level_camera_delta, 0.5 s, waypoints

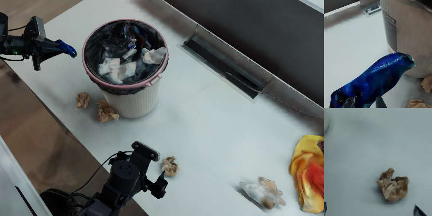R -36 751 215, 40 66 63, 84 1 -54, 87. L -332 667 572, 81 48 33, 33 8 -94, 18. Camera 866, 0 88 47, 100 0 0

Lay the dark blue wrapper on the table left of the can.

R527540478494509503501 L487634508502478498482
